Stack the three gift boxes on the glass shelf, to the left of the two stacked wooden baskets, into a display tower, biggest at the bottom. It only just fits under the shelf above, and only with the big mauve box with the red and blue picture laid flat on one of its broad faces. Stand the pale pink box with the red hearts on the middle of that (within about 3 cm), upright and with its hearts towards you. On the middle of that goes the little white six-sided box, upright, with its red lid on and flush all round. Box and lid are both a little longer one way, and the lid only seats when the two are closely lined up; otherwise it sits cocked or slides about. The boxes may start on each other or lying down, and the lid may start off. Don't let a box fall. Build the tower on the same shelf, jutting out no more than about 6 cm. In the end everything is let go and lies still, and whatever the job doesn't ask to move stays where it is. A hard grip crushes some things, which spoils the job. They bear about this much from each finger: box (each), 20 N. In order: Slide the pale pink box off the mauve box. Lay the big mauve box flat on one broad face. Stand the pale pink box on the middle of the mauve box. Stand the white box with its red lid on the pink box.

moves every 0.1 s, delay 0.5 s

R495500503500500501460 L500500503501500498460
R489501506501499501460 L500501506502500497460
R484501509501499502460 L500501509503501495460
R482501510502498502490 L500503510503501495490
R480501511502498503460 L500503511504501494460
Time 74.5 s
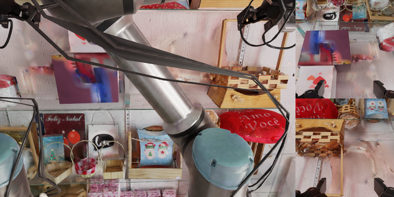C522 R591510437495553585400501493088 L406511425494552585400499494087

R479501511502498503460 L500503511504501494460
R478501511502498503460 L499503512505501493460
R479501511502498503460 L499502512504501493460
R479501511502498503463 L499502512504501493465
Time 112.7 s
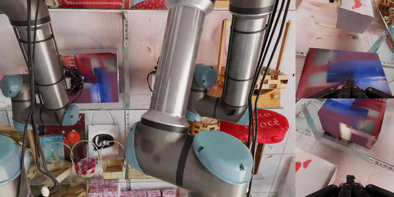C522 R514556481452513587462408493000 L435570475555519581500597477001

R485503500498501505500 L474499501
R485503500498501505500 L474498500498498500500
R485503501498501504500 L474498500
R485503501498501504500 L474498500498498500500
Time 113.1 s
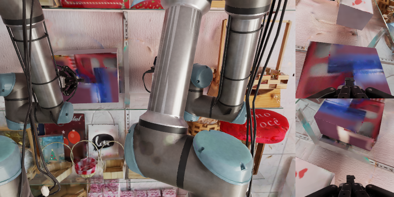C522 R510556481452513587466406495000 L430570475554520581501597475001

R485503501498501504500 L474498500
R485503502498501504500 L474498500498498500500
R485504503498501505500 L474498500
R485504504498501505500 L474498500498498500500
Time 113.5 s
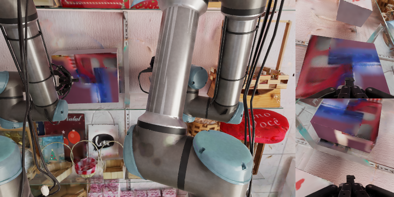C522 R506557481452513587469405497000 L424570475553522582501596473001

R486504504498501505500 L474498500
R486505505497501504500 L474498500497498500500
R487505506497501504500 L474498500
R487505506497501504500 L474499500
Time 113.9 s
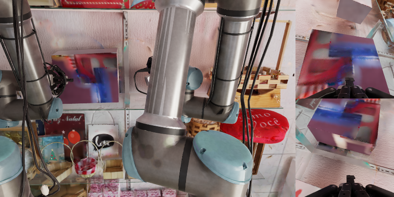C522 R502558481453513587473404499000 L418569475552524582502596471001

R487506507498501504500 L474499500498499500500
R488506507498501504500 L474499500498498500500
R488506508498501504500 L474498499
R488506508498501504500 L474498499498498500500
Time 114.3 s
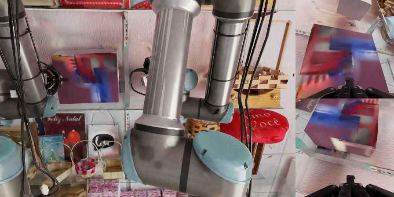C522 R498559482453513587476403501000 L412569475551525582502595469001

R488506508498501504500 L474498499
R489506508498501504500 L474498500498499499500
R489506509498501504500 L474498500
R489506509498501504500 L473498500498498499500
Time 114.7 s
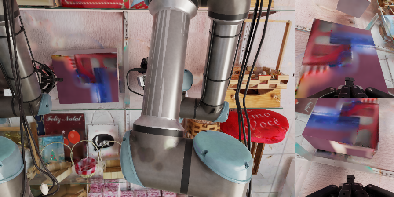C522 R495560484453513587479402504000 L406570474550527582503594467001

R489506510498501504500 L474499500
R490506510498501504500 L474499501
R490507510498501504500 L474498502498498500500
R490507510498501504500 L474498503
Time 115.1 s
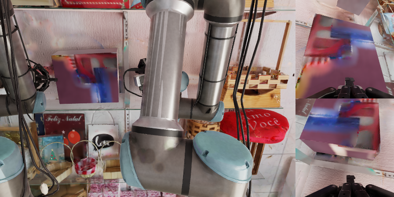C522 R492562486453513587483402506000 L400569474550528582503594466001

R490507510498501504500 L474499503
R490507510498501504500 L475498506
R490507511498501504500 L475498508499499499500
R491507511499501504500 L476499510
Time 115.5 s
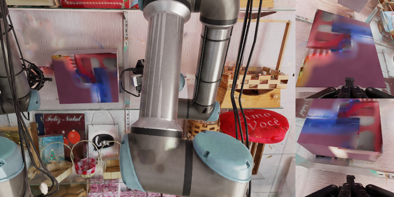C522 R489563488453513587486401508000 L395569474549529582504593464001

R491507511499501504500 L476500511
R492506511499500503500 L480500513
R492506510499500503500 L484499515
R493505509499500503500 L487499515499499499500
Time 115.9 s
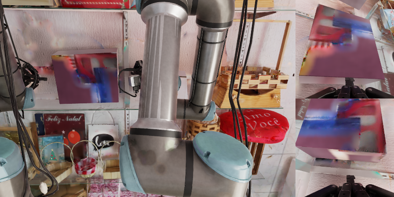C522 R487565490453513587489401509000 L389569475548530582505593463001

R494505508498501503500 L489499516
R494505508498501502500 L491500515
R495505507 L492500514
R496504507499501502500 L494500513
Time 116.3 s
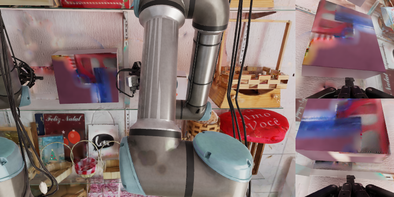C522 R484567493453513587492401510000 L384569477548530582506593463001

R496504506 L496500512
R497504505 L497500511
R497503505 L499500510
R498502504499500501500 L499500509500500499500
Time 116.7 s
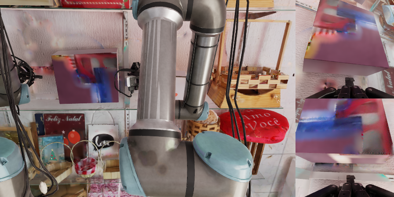C522 R482568495453513587494401512000 L382569481548531582506592462001

R498502504 L499500509
R499502504 L499500508
R499502503 L500500507
R499502503500500501500 L500500506
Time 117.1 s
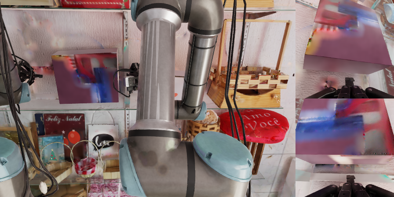C522 R481569496453513587495401512000 L381568484548531582506592462001

R499502503 L500500506
R499502503 L499500506
R499501502 L499500505
R499501502500501501500 L499500505
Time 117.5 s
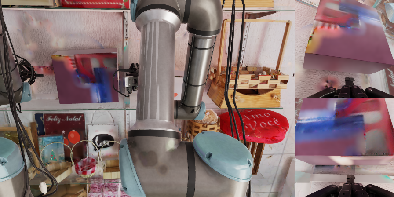C522 R481570497453513587496401513000 L381568485548530582507592462001

R499501502 L499500505
R500501502 L499500505
R500501502 L499500505
R500500502 L499501504
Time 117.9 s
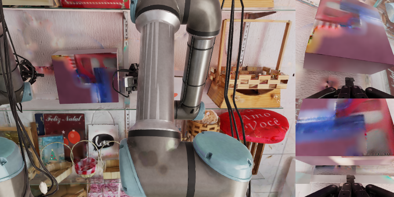C522 R480570497453513587497401513000 L381568487548530582507592462001

R500500502 L499501504
R500500502499500501500 L499501504
R500501502 L499500505499499499500
R500501502 L499500504
